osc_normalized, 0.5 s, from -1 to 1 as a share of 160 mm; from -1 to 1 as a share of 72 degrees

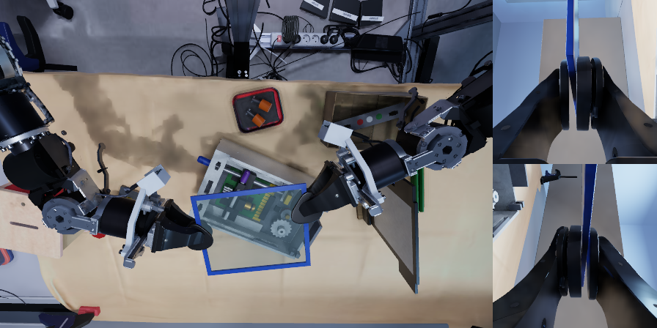R 378 -67 232, 25 97 -1, 1 1 100, 3. L 332 74 231, 48 -88 0, 0 0 -100, 3. Camera 148 1 553, 32 -1 -95, -1 100 -2

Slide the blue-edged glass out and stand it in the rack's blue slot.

[0.001, 0.003, 0.001, -0.001, 0.001, 0.002, 0.32, -0.002, -0.001, -0.005, 0.003, 0.000, -0.001, 1.00]
